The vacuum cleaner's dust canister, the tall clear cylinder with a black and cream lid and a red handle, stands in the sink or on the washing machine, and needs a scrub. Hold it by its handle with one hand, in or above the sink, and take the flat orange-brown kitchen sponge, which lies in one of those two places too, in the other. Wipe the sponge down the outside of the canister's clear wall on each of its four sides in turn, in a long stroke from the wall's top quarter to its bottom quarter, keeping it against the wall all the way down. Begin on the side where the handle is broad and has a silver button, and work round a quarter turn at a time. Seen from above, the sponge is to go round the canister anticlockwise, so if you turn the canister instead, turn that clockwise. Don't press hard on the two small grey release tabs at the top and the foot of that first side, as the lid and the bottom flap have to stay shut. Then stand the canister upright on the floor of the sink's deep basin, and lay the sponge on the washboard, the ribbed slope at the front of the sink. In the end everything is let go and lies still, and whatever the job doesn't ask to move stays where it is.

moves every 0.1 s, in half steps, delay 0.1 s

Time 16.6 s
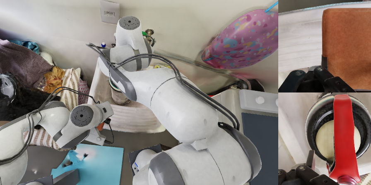C571 R506692343500600500453500412087e541581238 L475719284505599514405500532064e410583208

hold
hold
hold
hold
hold
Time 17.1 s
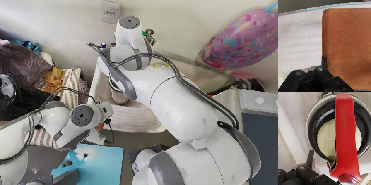C571 R506692344500600500454501411087e541581239 L475720284505599513405501532064e410583208

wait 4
R500524500
R499548503498502501500
R499570503
R499586504
R499566503
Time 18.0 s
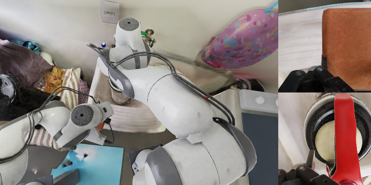C571 R506699344500600499453499412087e539582242 L475720284505599513405501532064e410584208

R501562502
R499552503
R500548500
R499536498
R499530496504498501460
